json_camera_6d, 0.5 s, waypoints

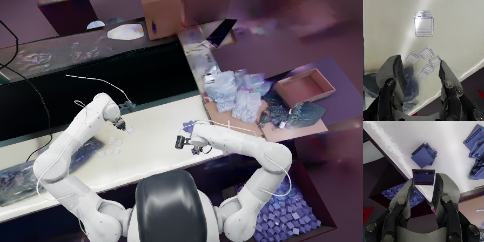R 93 156 1083, 1 40 92, 21 -90 39, 29. L -333 30 1071, 2 40 92, 69 66 -30, 52. Camera 1128, -2 -40 -92
{"right": {"position": [0.093, 0.156, 1.083], "rotation": [-0.977, -0.188, 0.098, 0.212, -0.897, 0.389], "gripper": 0.029}, "left": {"position": [-0.333, 0.030, 1.071], "rotation": [0.722, -0.638, 0.268, 0.691, 0.657, -0.301], "gripper": 0.052}}

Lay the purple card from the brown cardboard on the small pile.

{"right": {"position": [0.090, 0.164, 1.099], "rotation": [-0.977, -0.187, 0.098, 0.210, -0.897, 0.388], "gripper": 0.024}, "left": {"position": [-0.333, 0.030, 1.071], "rotation": [0.722, -0.638, 0.268, 0.692, 0.657, -0.299], "gripper": 0.052}}
